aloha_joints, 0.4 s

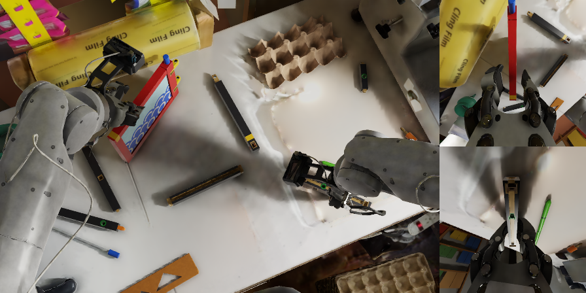R joints 73 -47 -86 -122 21 -4 47, 310 -322 14, 1 0 -100, 69 -73 0, 19. L joints 144 79 -142 -54 -37 -24 -49, 605 23 186, 31 -41 -86, -82 -57 -2, 35. Camera 200 2 1063, 28 -12 -95, -39 -92 0
[2.512, 1.387, -2.479, -0.942, -0.644, -0.414, -0.862, 0.29, 1.265, -0.814, -1.508, -2.137, 0.359, -0.076, 0.813, 0.16]

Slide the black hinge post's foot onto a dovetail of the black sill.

[2.512, 1.387, -2.479, -0.942, -0.644, -0.414, -0.862, 0.30, 1.361, -0.821, -1.514, -2.146, 0.408, -0.116, 0.880, 0.03]
